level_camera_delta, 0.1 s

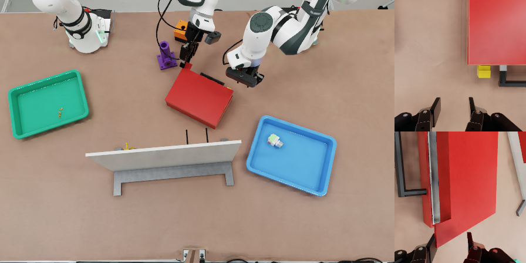R -69 934 643, -34 77 -55, -36 -64 -68, 45. L 190 955 562, 0 100 0, -87 0 48, 44. Camera 1043, -1 94 33, 100 1 0

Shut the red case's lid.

R511528498489498503501 L500500500500500500501
